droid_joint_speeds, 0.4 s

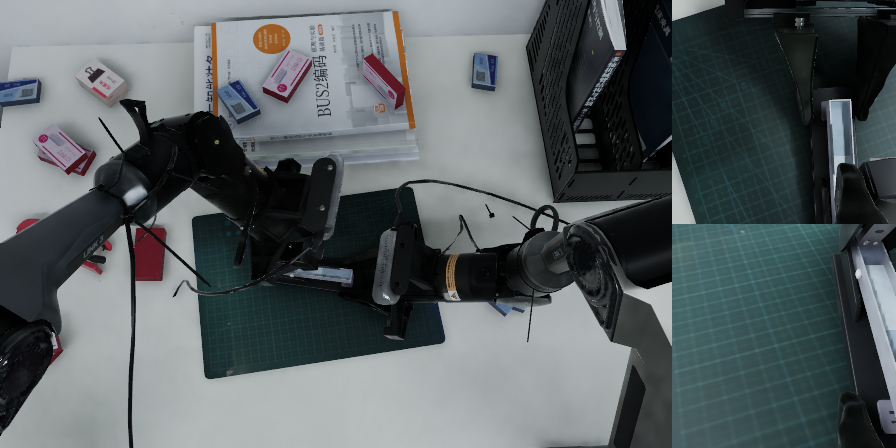R joints 18 119 -34 -67 -53 8, 264 -43 14, 17 82 -54, 98 -19 1, 34. L joints -30 108 -74 -36 58 91, 273 7 107, -12 -48 -87, -98 21 2, 29. Camera -3 -10 854, 38 -2 -93, -3 -100 0

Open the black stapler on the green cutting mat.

[0.00, 0.00, 0.00, 0.00, 0.00, 0.00, 0.77, 0.30, -0.10, 0.08, 0.03, 0.16, 0.24, 0.74]
